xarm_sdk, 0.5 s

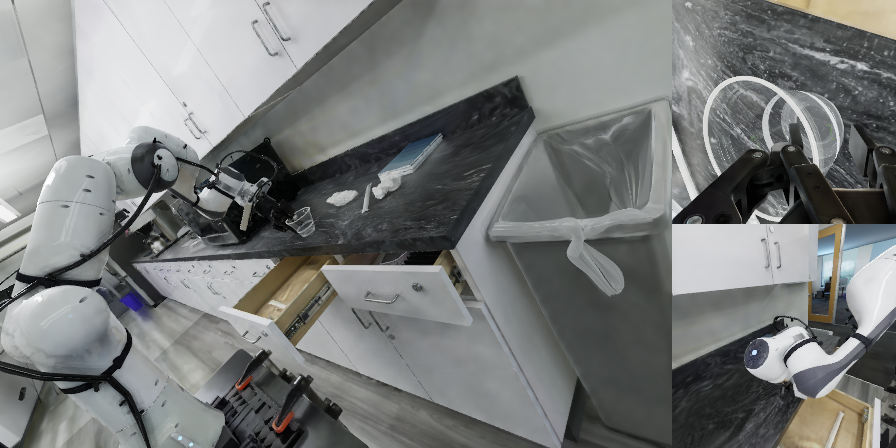R 600 318 36, 16 -52 -84, -25 80 -54, 41. Camera 122 -694 324, 50 81 -31, 62 -58 -53
arm.set_servo_cartesian([600.4, 318.4, 35.6, -147.1, 0.1, -162.6])
arm.set_gripper_position(398)

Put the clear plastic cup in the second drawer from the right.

arm.set_gripper_position(73)
